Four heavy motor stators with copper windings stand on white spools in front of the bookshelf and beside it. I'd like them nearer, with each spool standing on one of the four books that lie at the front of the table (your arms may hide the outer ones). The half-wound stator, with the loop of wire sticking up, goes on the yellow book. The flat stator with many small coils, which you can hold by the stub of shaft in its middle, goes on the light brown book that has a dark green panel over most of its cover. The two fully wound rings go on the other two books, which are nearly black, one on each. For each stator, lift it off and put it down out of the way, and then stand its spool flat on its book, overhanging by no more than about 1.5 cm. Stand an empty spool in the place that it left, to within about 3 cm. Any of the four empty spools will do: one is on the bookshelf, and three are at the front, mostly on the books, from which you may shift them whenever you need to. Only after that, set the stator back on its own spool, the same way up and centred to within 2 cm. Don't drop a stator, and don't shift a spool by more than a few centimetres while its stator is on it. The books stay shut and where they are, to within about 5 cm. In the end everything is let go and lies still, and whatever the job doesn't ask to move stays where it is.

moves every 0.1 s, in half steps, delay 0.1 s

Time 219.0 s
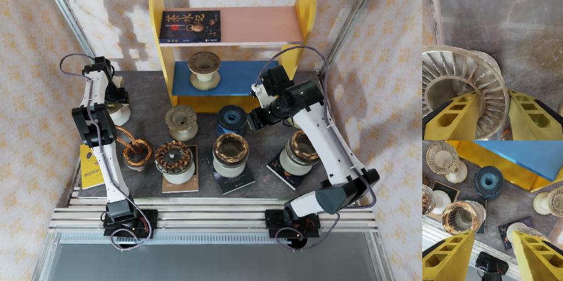C561 R542667363484592535591500542056 L397715421500598519600499507037

L503442497
L505462491
L506484487
L506490489
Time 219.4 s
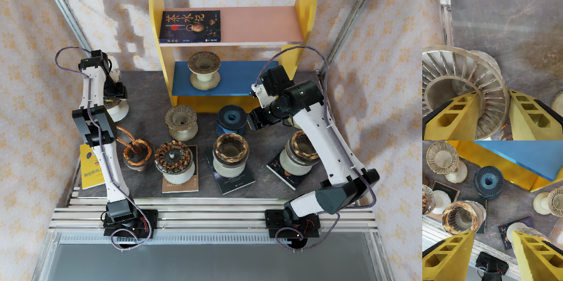C561 R542667363484592535591500542056 L397709421500598520600499507037

L504488493
L503484497
L503482499
L502484501
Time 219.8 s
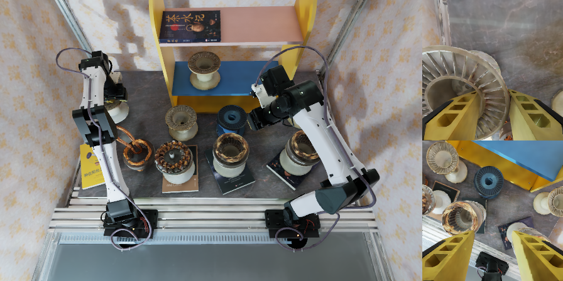C561 R542667363484592535591500542056 L397709420500598519600499507037

L500492500
hold
hold
hold
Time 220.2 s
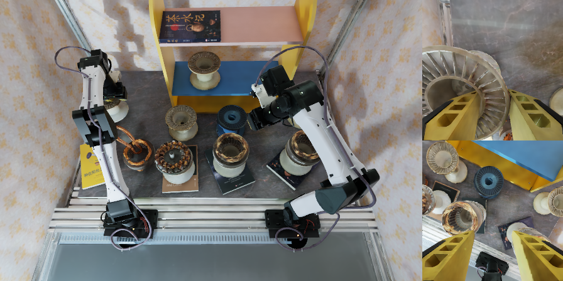C561 R542667363484592535591500542056 L397708420500598519600499507037

hold
L499486485500496500490
L498472470
L491448446500490500490
L482414428504486501490
L473396419509480503490
L465398410511476504490
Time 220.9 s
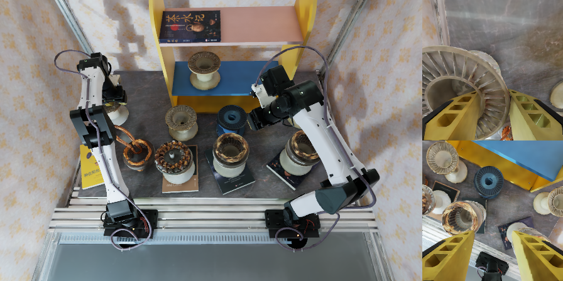C561 R542667363484592535591500542056 L397704412500599516599498510037

L469426418508478503490
L475452420506478502490
L477470418506478502490
L478474408505476504490
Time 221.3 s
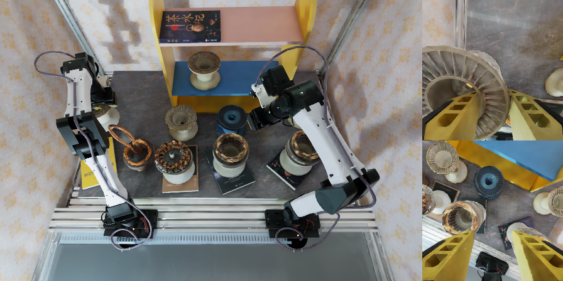C561 R542667363484592535591500542056 L394697398500599514598497519037

L477466437511480506490
L475466443515478507490
L474474439515478507490
L475486420511474506490
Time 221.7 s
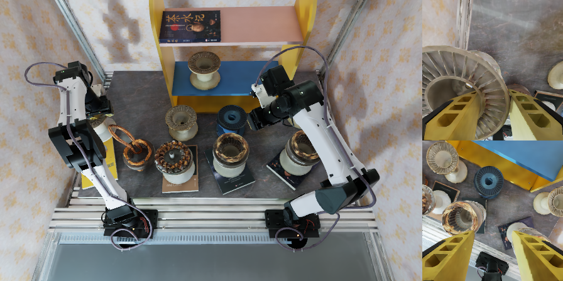C561 R542667363484592535591500542056 L392695386499599514596497527037

L476482439510478508490
L478488442512478508490
L478502440512478508490
L479512432510478508490
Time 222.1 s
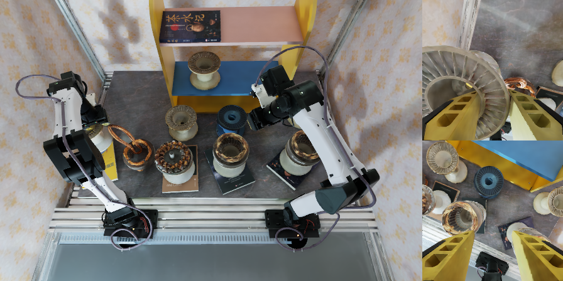C561 R542667363484592535591500542056 L391696375498599514593497536037

L477522437509478510490
L477526454511482510490
L480524472511486510490
L479526487511490510490
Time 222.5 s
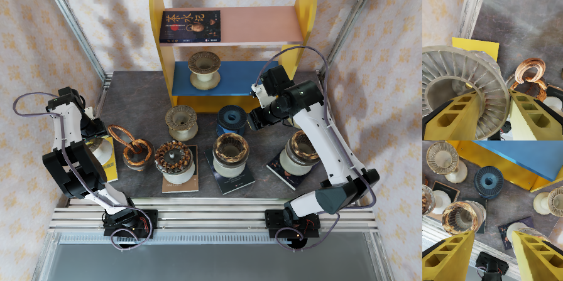C561 R542667363484592535591500542056 L390702364498599513590496543037

L480524497511492512490
L481524500511492512490
L481518500511492510490
L480510502511492510490
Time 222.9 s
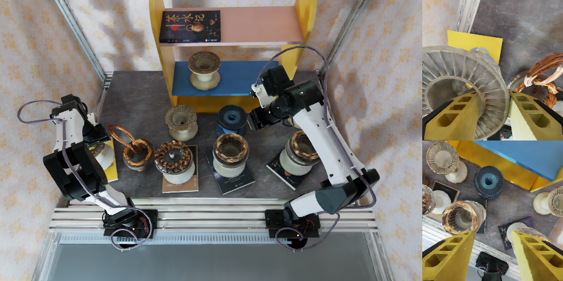C561 R542667363484592535591500542056 L390708364498599513590496543037

L480506502511492512490
L483506501509494510490
L484508499509494510490
L484508499508494509490
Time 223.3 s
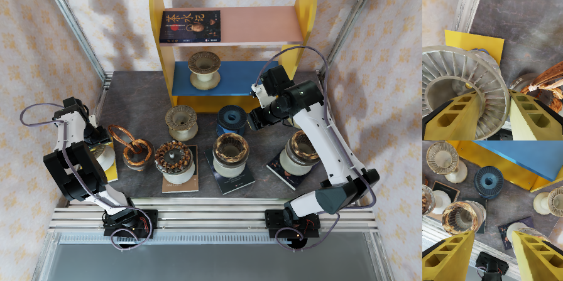C561 R542667363484592535591500542056 L390710364497599515590496544037

L484506499508494509490
L484500499508494509490
L484498499508494509490
L486496497506494508490
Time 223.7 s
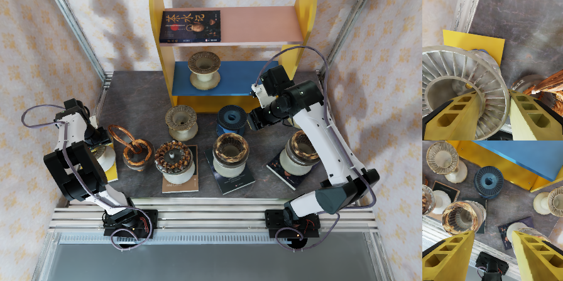C561 R542667363484592535591500542056 L389712364497599515590496544037

L487496495506494508490
L487496495506494508490
L487494495506494508490
L488492498504496508490
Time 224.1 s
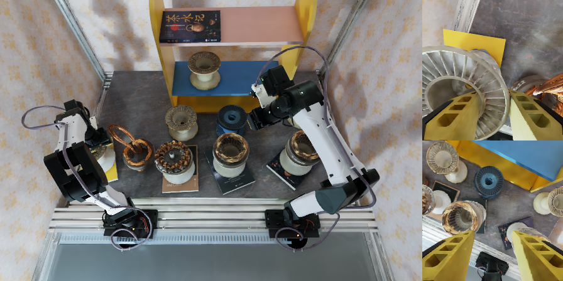C561 R542667363484592535591500542056 L389712364495598517589497545037

L491494501503498505490
L496500501
hold
hold
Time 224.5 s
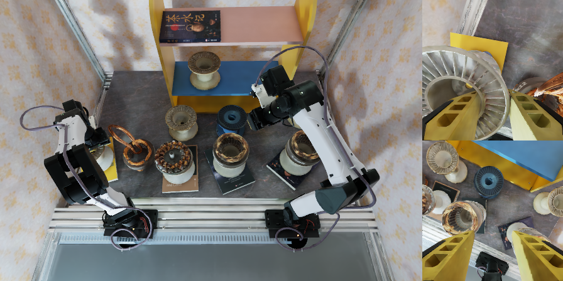C561 R542667363484592535591500542056 L388711364493598518589498546037

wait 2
L501510498
L501520498
L500518500500500500516
L499510502500500500516
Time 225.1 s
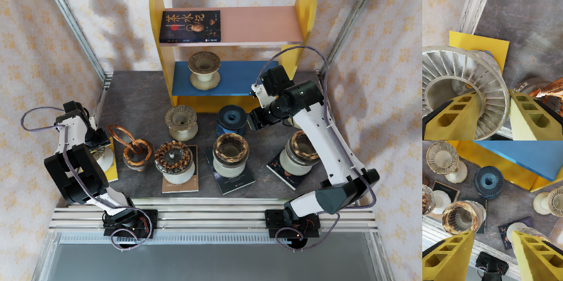C561 R542667363484592535591500542056 L388713363493598517589498546037

L498504506500500500515
L501504503
L502504501
L504504501
